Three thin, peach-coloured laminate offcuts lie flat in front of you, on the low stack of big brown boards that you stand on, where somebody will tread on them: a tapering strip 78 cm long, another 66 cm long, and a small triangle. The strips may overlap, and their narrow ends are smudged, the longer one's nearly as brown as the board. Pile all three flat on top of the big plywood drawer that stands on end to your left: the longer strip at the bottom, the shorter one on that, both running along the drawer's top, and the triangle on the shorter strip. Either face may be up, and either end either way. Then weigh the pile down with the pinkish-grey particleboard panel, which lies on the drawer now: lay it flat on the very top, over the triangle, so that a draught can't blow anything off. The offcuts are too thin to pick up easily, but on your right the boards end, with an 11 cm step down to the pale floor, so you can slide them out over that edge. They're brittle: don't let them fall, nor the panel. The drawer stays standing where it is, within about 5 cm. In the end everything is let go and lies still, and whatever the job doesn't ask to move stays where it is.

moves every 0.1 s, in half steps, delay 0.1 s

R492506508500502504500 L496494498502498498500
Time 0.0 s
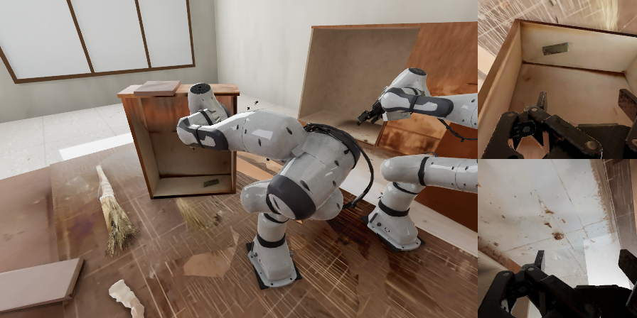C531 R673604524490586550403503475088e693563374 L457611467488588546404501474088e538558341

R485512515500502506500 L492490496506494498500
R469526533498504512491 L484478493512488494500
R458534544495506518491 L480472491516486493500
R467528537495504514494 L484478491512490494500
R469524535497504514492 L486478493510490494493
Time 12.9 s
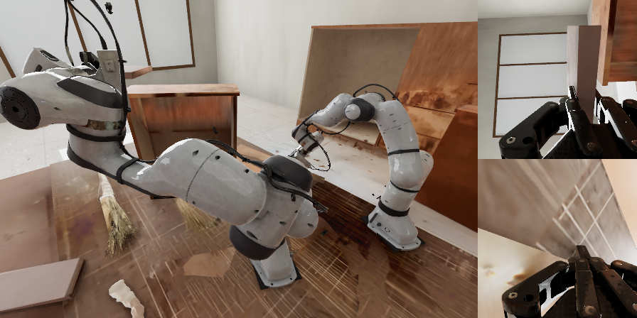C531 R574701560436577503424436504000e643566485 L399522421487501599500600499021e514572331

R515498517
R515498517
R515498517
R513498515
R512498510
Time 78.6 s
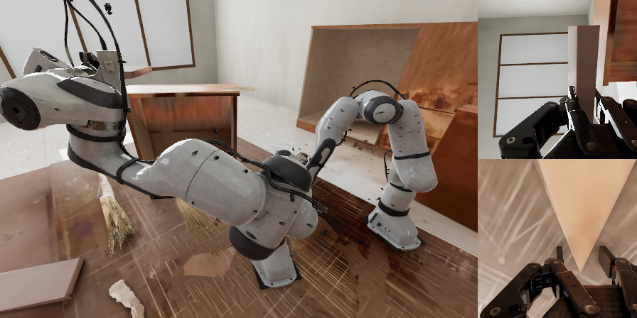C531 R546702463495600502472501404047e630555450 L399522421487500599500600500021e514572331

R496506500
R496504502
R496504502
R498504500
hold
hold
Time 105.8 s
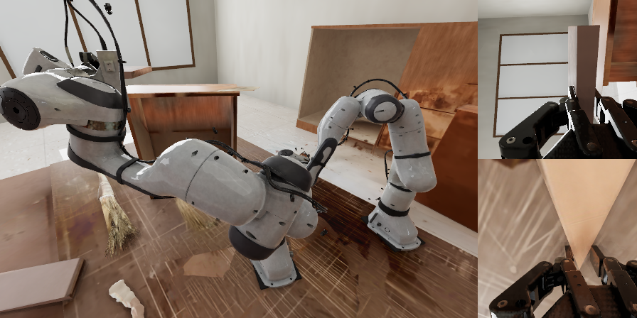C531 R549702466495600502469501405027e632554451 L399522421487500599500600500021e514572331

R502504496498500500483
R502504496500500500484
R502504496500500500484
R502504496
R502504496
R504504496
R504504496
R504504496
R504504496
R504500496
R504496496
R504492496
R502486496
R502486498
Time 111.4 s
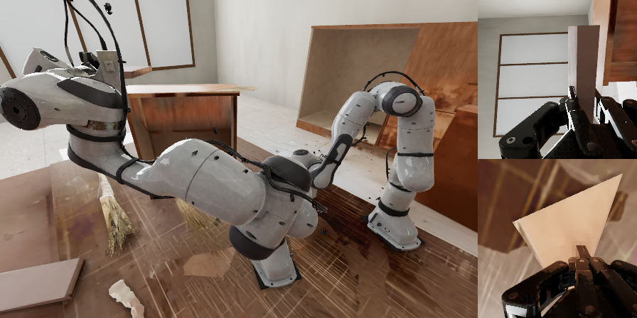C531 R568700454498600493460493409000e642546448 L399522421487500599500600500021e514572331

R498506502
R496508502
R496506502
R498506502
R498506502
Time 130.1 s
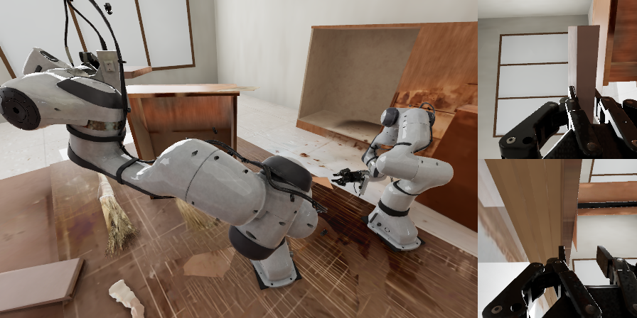C531 R656701534400500492500400501043e713588504 L399522421487500599500600500021e514572331

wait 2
R492498500
R484498499
R466500499500500500495
R452502498500502498495
R448504498502502498487
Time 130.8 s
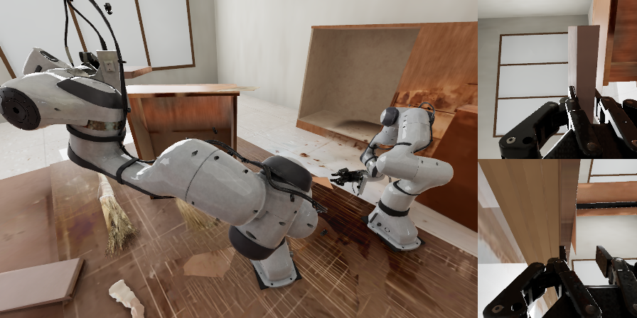C531 R652701534400500492500400501039e712587504 L399522421487500599500600500021e514572331

R454502496502500498491
R472502499500500500489
R484502499
R494502502500502500473
R496500502500502500476
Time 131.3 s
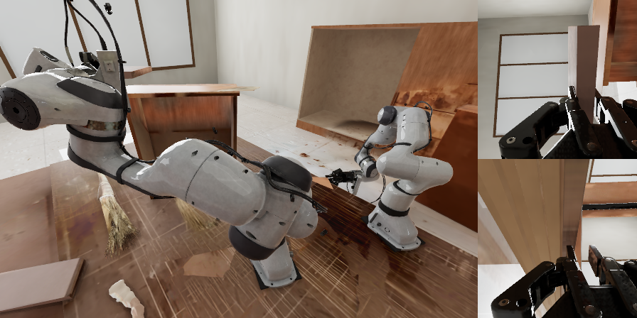C531 R644701533400500492500400501022e708586505 L399522421487500599500600500021e514572331

R498500502502502500480
R500500500502500498489
R500492500
R498482500
R494458502
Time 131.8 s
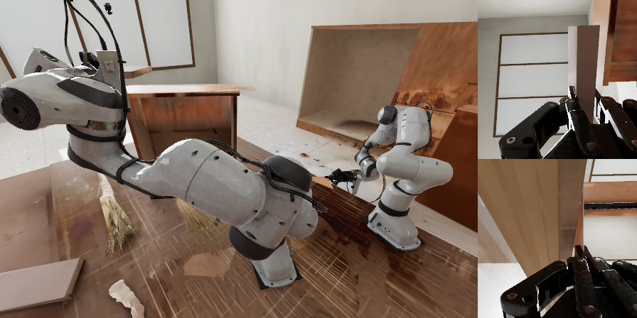C531 R644700533400500492500400500003e708584504 L399522421487500599500600500021e514572331

R492442506502502498497
R479428521506504490497
R467424531511504484497
R448426546517502479497
R440434554519504477497
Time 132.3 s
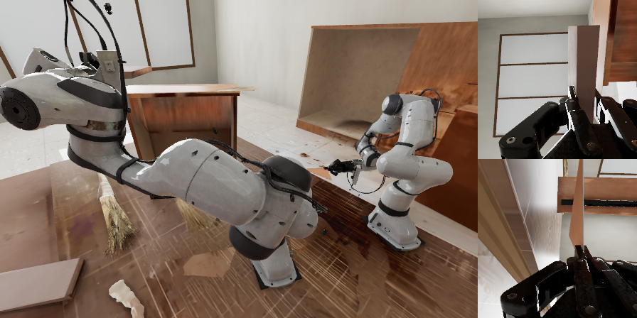C531 R639683539401508494492401493003e702568496 L399522421487500599500600500021e514572331

R438438560519504475497
R438436558519502475497
R440434560519502475497
R440436560519502475497
R442438560517500475497
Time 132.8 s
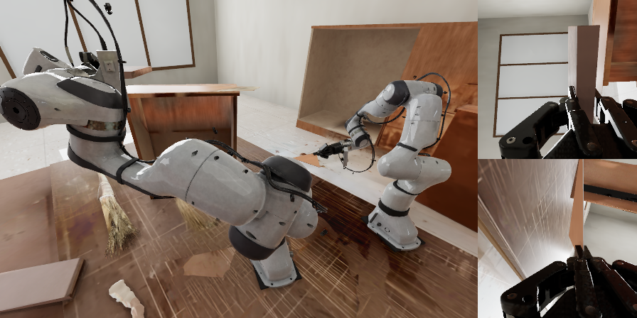C531 R623665554405532499469408475003e687550481 L399522421487500599500600500021e514572331

R440436562517500475497
R440436562517498473497
R442436560515498473497
R442434562513496472497
R442436562513494472497
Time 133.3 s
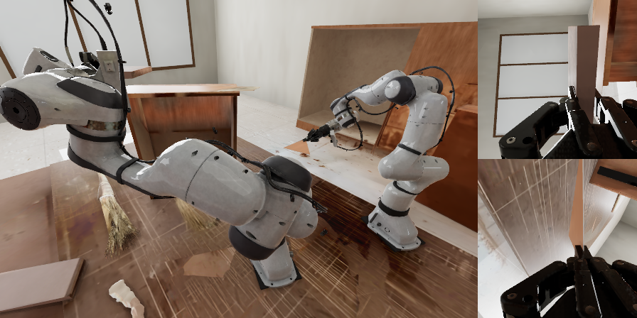C531 R605646572417556505447425459003e677544472 L399522421487500599500600500021e514572331

R442438562513494472497
R441438564513494472497
R441440564511492472497
R439438566509492472497
R441438566507492472497
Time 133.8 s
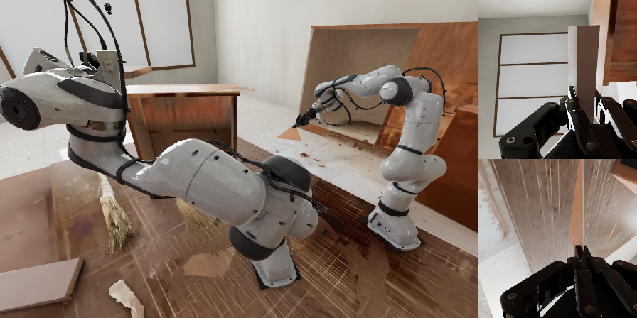C531 R591630586431572508435444448003e671546474 L399522421487500599500600500021e514572331

R443438564507490472497
R444436556507490474497
R446434546507488476497
R449430514511486484497
R454428488514484493497
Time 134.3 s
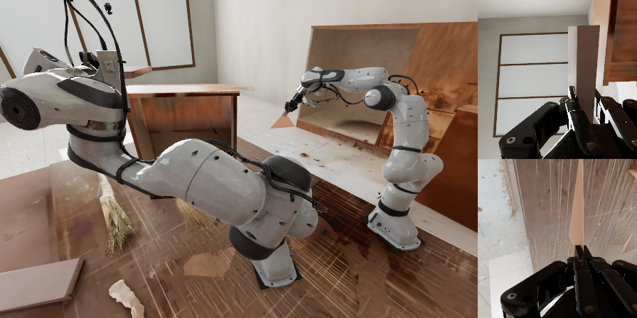C531 R576613599448585509431464437003e663554483 L399522421487500599500600500021e514572331

R467438463516484499497
R472444451516484503497
R484466461512488502497
R489480476506492502497
R494496494
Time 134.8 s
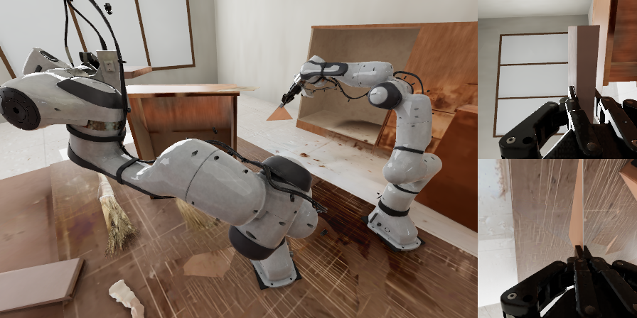C531 R568598590447584513439474425003e662550477 L399522421487500599500600500021e514572331

R496500498
hold
hold
R494492492504498502497
R491482484506496502497
R481462463512490502497
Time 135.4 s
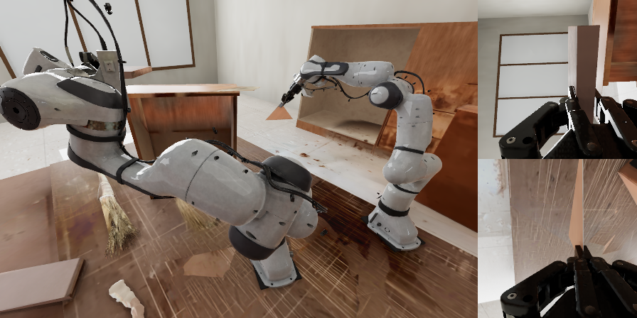C531 R567596589446583514441475423003e662549475 L399522421487500599500600500021e514572331

R474448449516484505497
R467434435522482505497
R467428429526482505497
R465424427526482503497
R465426427526482503497
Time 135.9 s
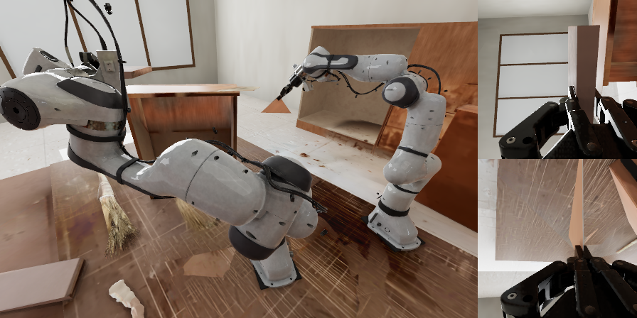C531 R559579574441578521455489412003e665542462 L399522421487500599500600500021e514572331

R465426431526482503497
R465428431528482501497
R465426429528484499497
R465426431530484499497
R465426431530484499497
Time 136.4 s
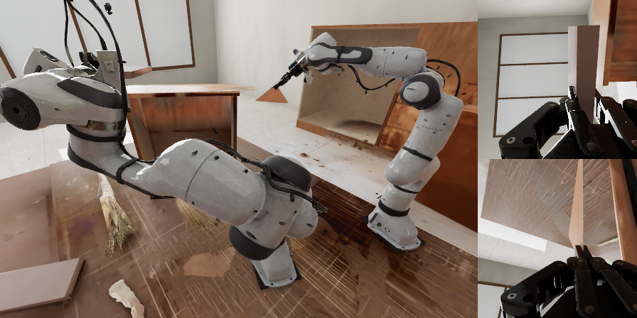C531 R549558555436571529471513405003e668537448 L399522421487500599500600500021e514572331

R467426431530486499497
R467426433530486497497
R465426431530486495497
R465424433530488495497
R463422432532488495497
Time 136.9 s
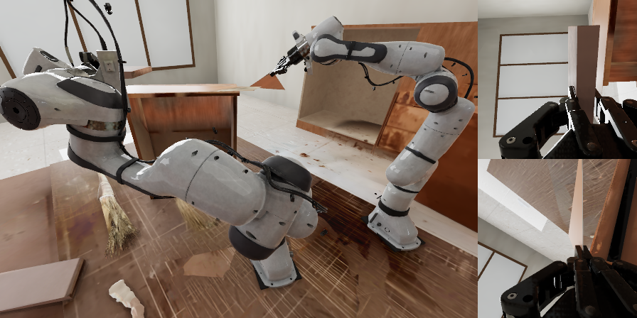C531 R540538536432562539485540410003e670536439 L399522421487500599500600500021e514572331

R463422430532490493497
R465424433530490493497
R464442445526494493497
R464460453524494495497
R465472465520496497497
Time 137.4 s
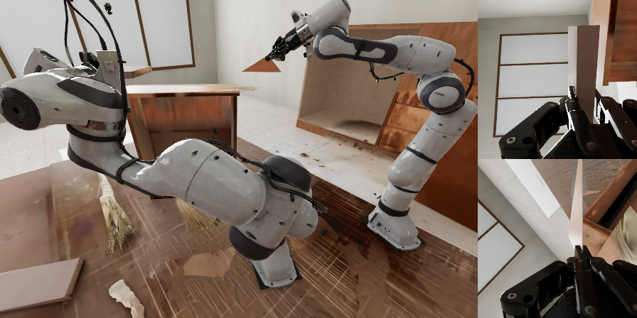C531 R530519518431553549496565424003e670536435 L399522421487500599500600500021e514572331

R457486464520498499497
R449502462522498499497
R445510462520498501497
R451516472518500503497
R451520474520502503497
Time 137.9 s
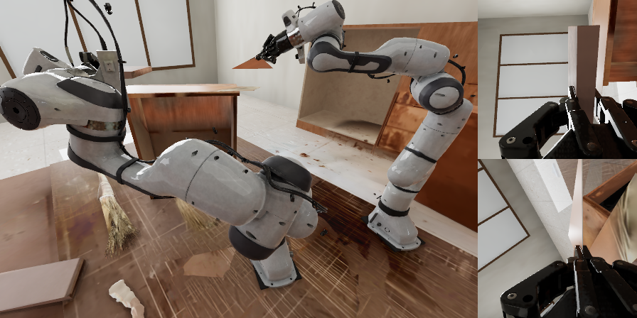C531 R519518508430544556499578438003e666536436 L399522421487500599500600500021e514572331

R441530468520502503497
R461518480514502503497
R463514483514502501497
R457516476518502501497
R439530464520502501497
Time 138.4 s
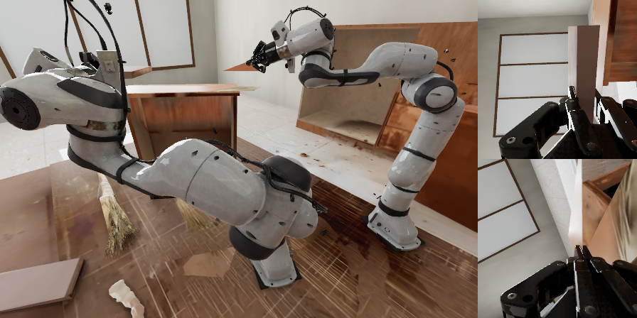C531 R507524501430534563499587451003e662538440 L399522421487500599500600500021e514572331

R461516480512502500497
R463512485512504500497
R457516474518504499497
R439530462522504501497
R459516482514502501497
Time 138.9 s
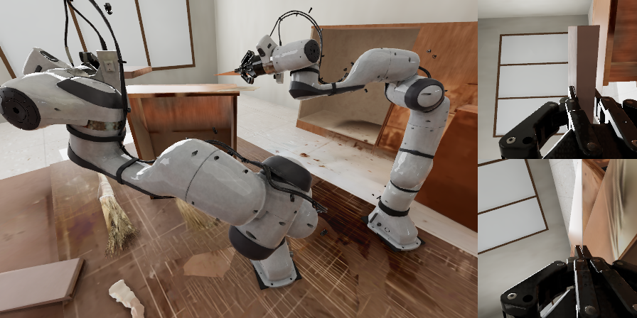C531 R495531493432525569499594465003e654541445 L399522421487500599500600500021e514572331

R463510487514502501497
R455516476518504499497
R439530462520506499497
R459518478514504501497
R464512489514504501497
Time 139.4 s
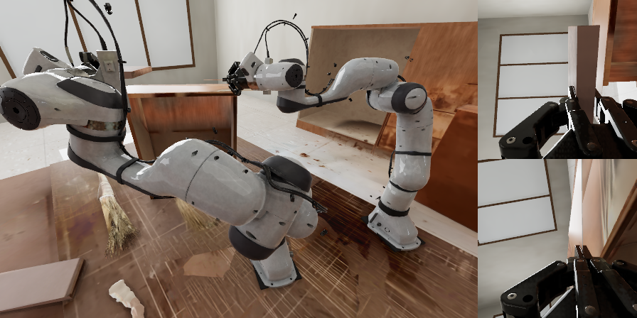C531 R483537485434515574500598480003e642547448 L399522421487500599500600500021e514572331

R461518486518504499497
R449530474516504499497
R460526490514504501497
R476514507512502500497
R480516505510502500497
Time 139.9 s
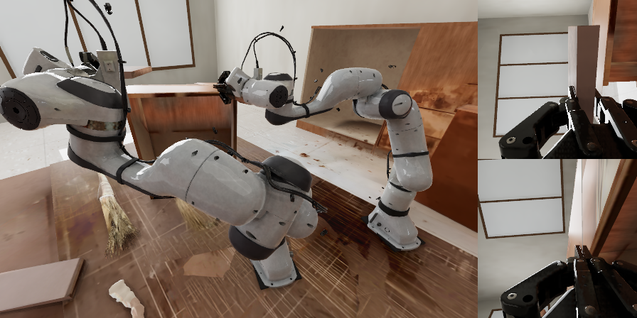C531 R473543482436505577501600493003e632553448 L399522421487500599500600500021e514572331

R482512499
R488510504
R494508508504500502497
R494510510
R492514506
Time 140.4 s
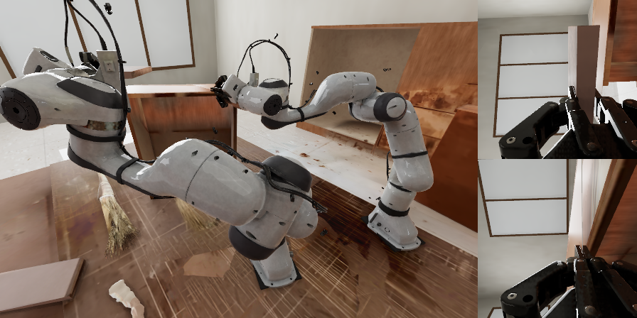C531 R470546483436502577500600498003e629556448 L399522421487500599500600500021e514572331

R494508506502500500497
R494504506
R494508506504500500497
R494506504
R496502500
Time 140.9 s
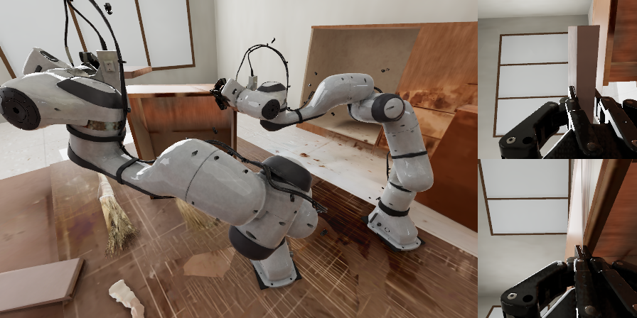C531 R469549485436500577500600500003e628557449 L399522421487500599500600500021e514572331

hold
hold
hold
hold
R500500500500500500529
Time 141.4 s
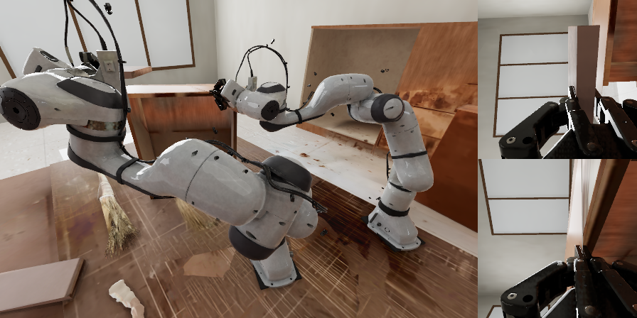C531 R469549485436500577500600500003e628557449 L399522421487500599500600500021e514572331

R500500500500500500529
R500502500500500500527
R500502500500500500518
R500502500500500500509
hold
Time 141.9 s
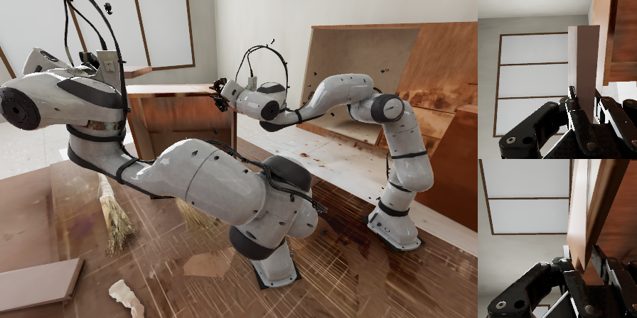C531 R469549485436500577500600500032e628556448 L399522421487500599500600500021e514572331

R506502492
R513500484
R531498469
R546496460
R562492460498498500500 L508502506
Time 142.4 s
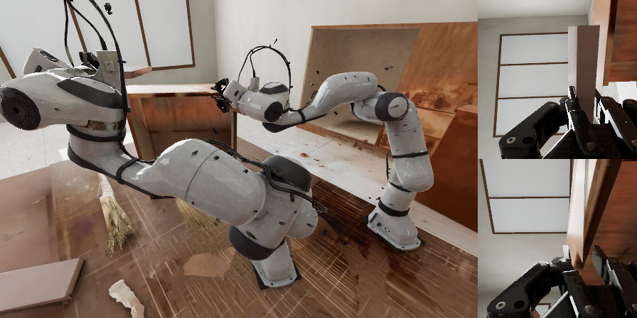C531 R472548480436500577500600501032e632554447 L399522421487500599500600500021e514572331

R569488471496496498500 L516502511
R559488484 L518502511
R556488492498494498500 L527504517
R558486494496492496500 L539508528
R572478501496492496500 L547510534
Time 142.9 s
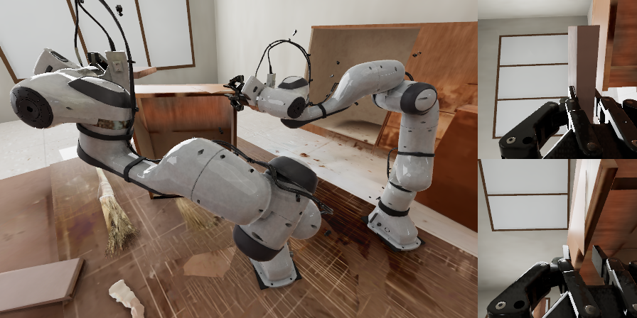C531 R487545474433502574501600498032e647543441 L404523424488501599500600499021e517572330

R574476499496492496500 L551510534502500500490
R566484497496492496500 L555510536
R566482501496492496500 L558512542
R544488500 L535508525
R546492500498496496500 L535508523502500500490
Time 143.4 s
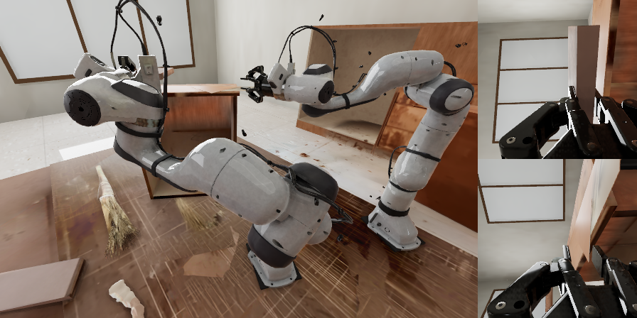C531 R504538474428505569503600496032e667537432 L417525434488500599500600500021e526574328

R552488500498494494500 L545508530
R572474501498490496500 L560512546
R550486498498494498500 L537508527
R542496500496496496500 L535506521
R548488500496494494500 L545508528504502500490
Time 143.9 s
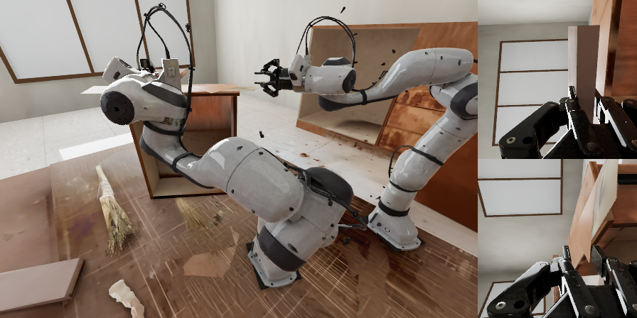C531 R516533474424508565506600494032e680536424 L428527442488500599500600500021e532576326

R572472499498492496500 L560512544
R550488498498494498500 L535510527
R534500497498496496500 L533506521
R534494499498494494500 L545506530
R552480500498494496500 L562512544
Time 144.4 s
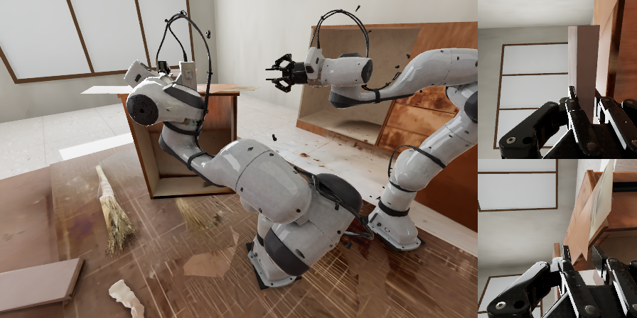C531 R528529474421512561509599492032e689537420 L439529450490498599500600502021e535578325

R538492497 L537510525
R518502497 L533506521
R510502498500496498500 L543506530502502500490
R518494499 L560512546
R514498501 L535508527
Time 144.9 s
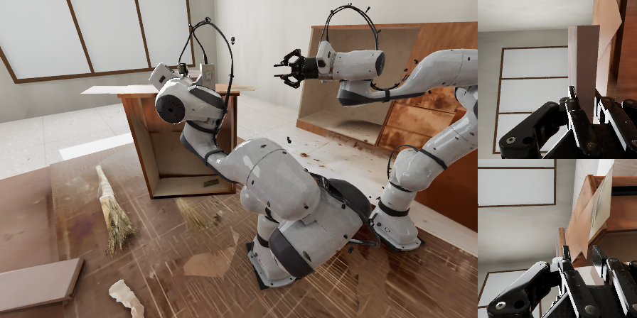C531 R535526474420513558510599492032e696538419 L452532460490498600500600502021e538580324

R506502498 L527506529
R500504498 L530508539
L538512554
L519506531
L505502522
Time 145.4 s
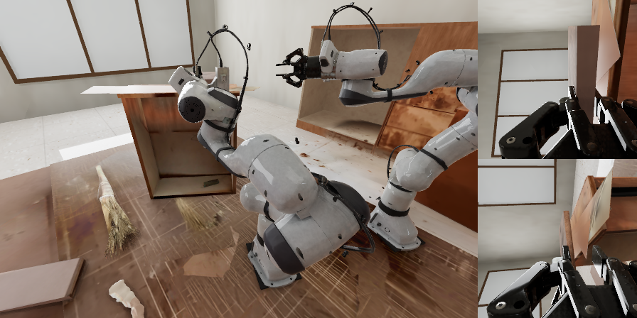C531 R537526474419513558510599492032e698538419 L461535470490498600500600502021e536579324

L503506524
L505508534502500500490
L503504528
L501502518
L498502512
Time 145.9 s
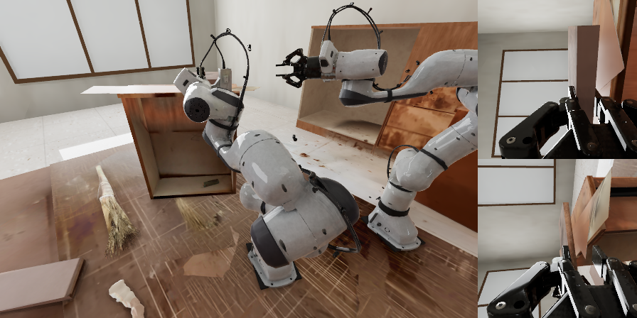C531 R537526474419513558511599492032e698538419 L462536476490497599500600503021e530578325

L498504512
L497502514
L497502514
L495502514
L496500510
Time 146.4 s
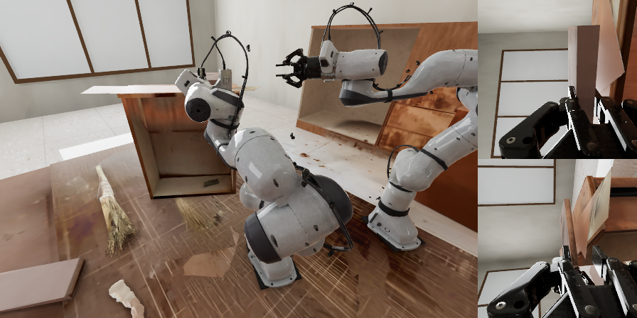C531 R537526474419513558511599492032e698538419 L462538480490497599500600503021e527576326

L496498504
hold
hold
hold
hold
L500502500
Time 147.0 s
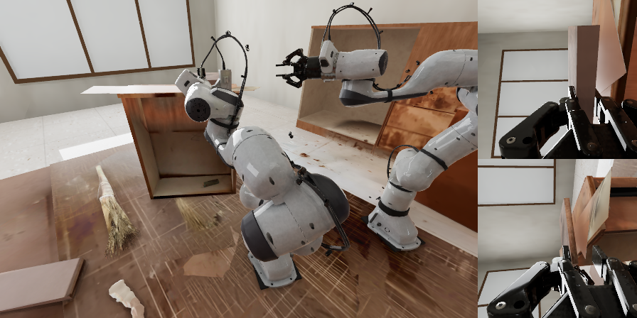C531 R537526474419513558511599492032e698538419 L462537480490497599500600503021e525576327

L500508500
L500518500
L500524500
L502518498
L502512500
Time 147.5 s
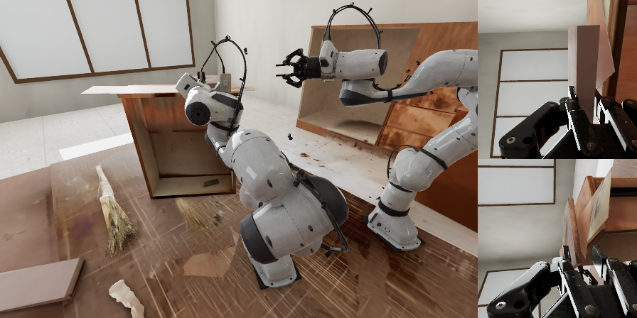C531 R537526474419513558511599492032e698538419 L461542481490497599500600503021e525577326

L500510500
L502514500498502502490
L502514500
L502510498
L500510498
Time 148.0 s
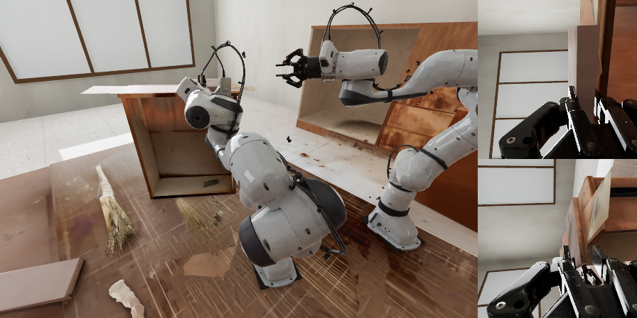C531 R537526474419513558511599492032e698538419 L461544481491498600500600502021e524578325

L502506498
hold
hold
hold
L502500500500500500529
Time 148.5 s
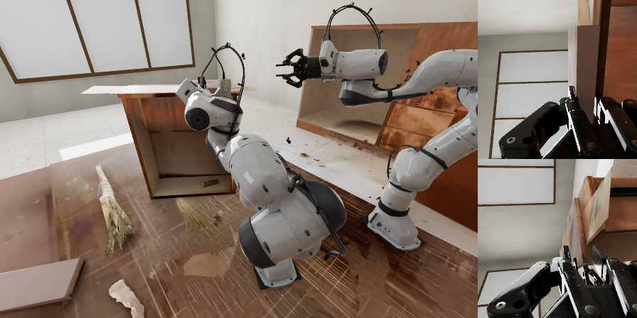C531 R537526474419513558511599492032e698538419 L461545481491498600499600502021e524579325

L500500500500500500529
L500500500500500500529
L500506502500500498520
L500508500500498498511
L500506500
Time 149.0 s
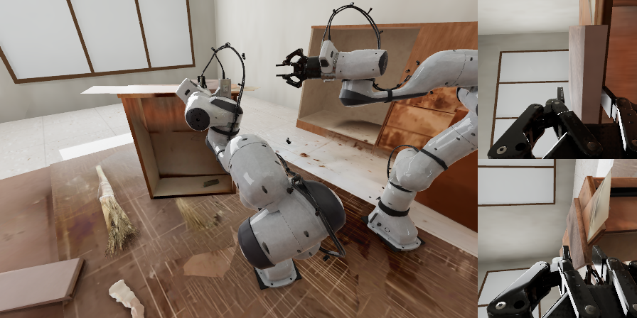C531 R537526474419513558511599492032e698538419 L461545480491497600500600503049e524579325

L502502492
L503500482
L504498460
L506500442
L509484430
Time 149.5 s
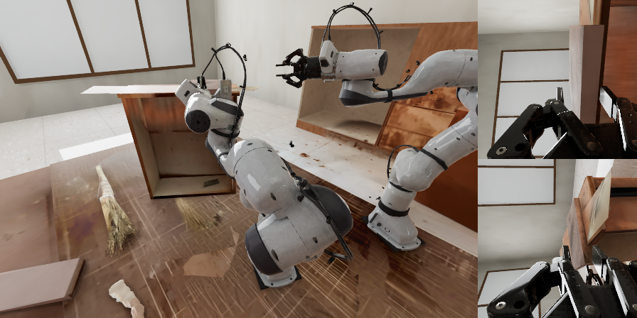C531 R537526474419513558511599492032e698538419 L462545475490497599500600503050e529582323

L511468428
L506452440
L504446452
L503458472
L503472484
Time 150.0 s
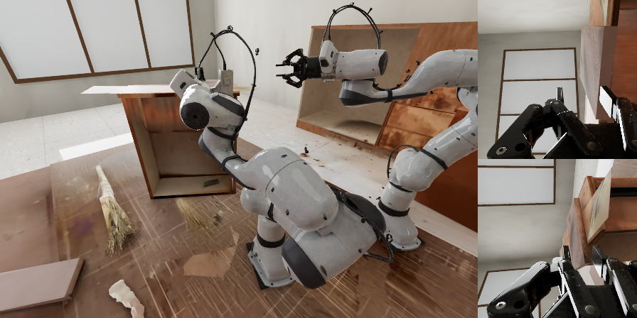C531 R537526474419513558511599492032e698538419 L464534459490497599500600503050e546586322

L498492496
hold
hold
hold
hold
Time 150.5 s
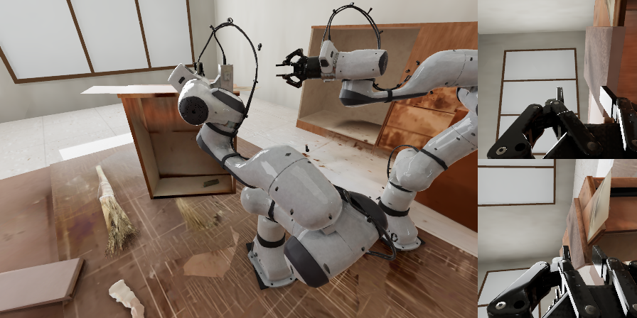C531 R537526474419513558511599492032e698538419 L464531458490497599500600503050e547586323

hold
hold
hold
hold
hold
